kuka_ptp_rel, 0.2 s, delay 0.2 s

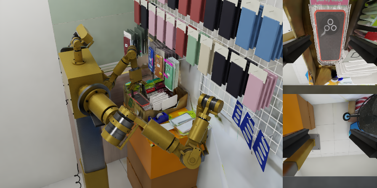R joints -47 40 85 -100 57 134 28, 439 -468 176, 3 -1 -100, 0 -100 1, 90. L joints 43 108 -86 -96 12 138 -120, 402 303 90, 9 -10 -99, 98 16 7, 86. Camera -265 -1390 1348, 31 76 -56, 93 -38 0

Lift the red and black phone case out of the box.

L: PTP_REL {A1 1.17, A2 -1.57, A3 0.12, A4 0.93, A5 -2.96, A6 -1.92, A7 -1.08}
L: GRIP(85.5)
